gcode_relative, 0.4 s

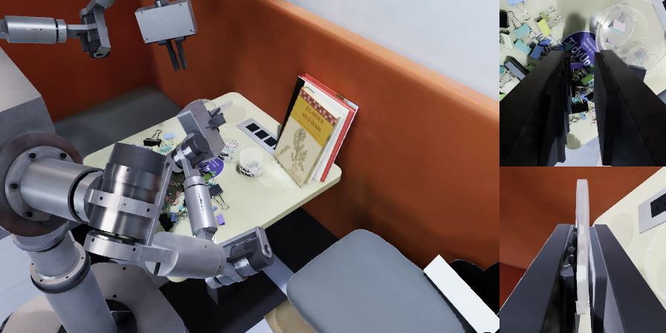R 477 37 163, 78 57 -26, 11 -54 -84, 6. L 451 161 278, 3 -27 -96, 75 -64 20, 13. Camera -107 -822 939, 46 56 -69, 77 -64 -1

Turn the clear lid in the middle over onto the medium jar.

T1 G91 G1 X-0.5 Y-4.3 Z-6.6 A-17.0 B-10.2 C5.8 S0.0
T2 G91 G1 X0.0 Y0.0 Z0.0 A0.0 B0.0 C0.0 S10.8
